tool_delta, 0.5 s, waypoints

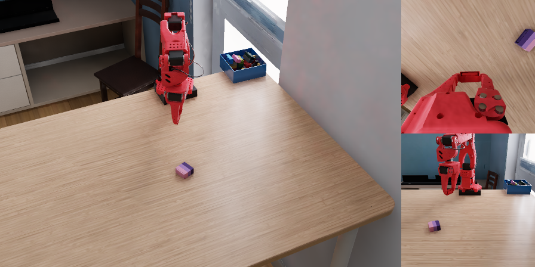R -56 776 996, 0 100 2, -22 2 -97, 31. Camera 857, 0 64 77, 100 0 0

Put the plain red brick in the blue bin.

R614381501499499474469
